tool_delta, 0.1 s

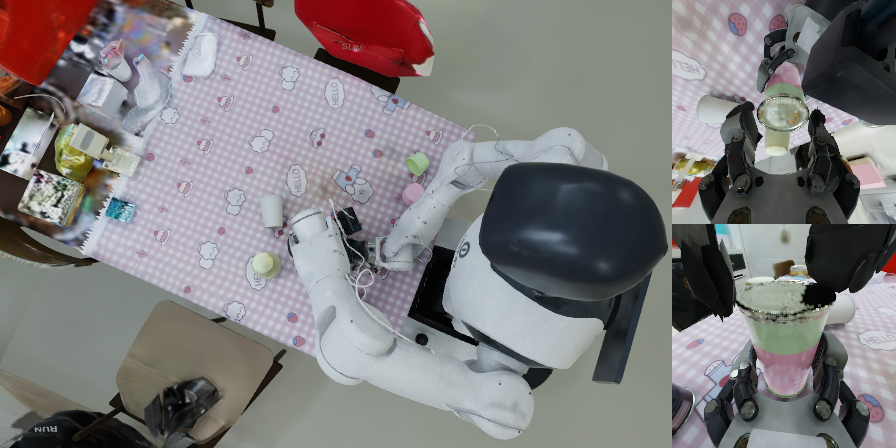R -68 1324 131, -100 0 4, 4 0 100, 75. L -57 1253 132, 0 100 0, 42 0 -91, 68. Camera 1388, -1 99 15, 100 1 0

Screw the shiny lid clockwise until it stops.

R496501498500499500520 L498501503499499500520
